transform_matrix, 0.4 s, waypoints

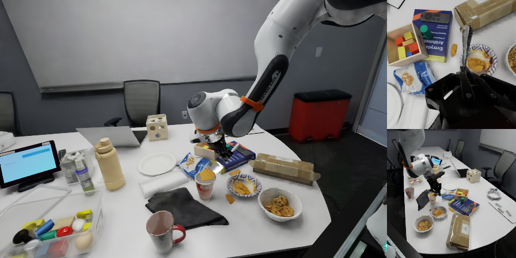R 535 114 158, 10 -45 -89, -99 -4 -10, 7. Camera 18 590 630, 77 -48 -42, -56 -83 -7
matrix: -0.011 -0.995 0.102 0.535 -0.893 -0.036 -0.449 0.114 0.451 -0.096 -0.887 0.158; gripper: 0.007

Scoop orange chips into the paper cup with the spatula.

matrix: -0.012 -0.996 0.089 0.539 -0.815 -0.042 -0.578 0.120 0.579 -0.079 -0.811 0.161; gripper: 0.000
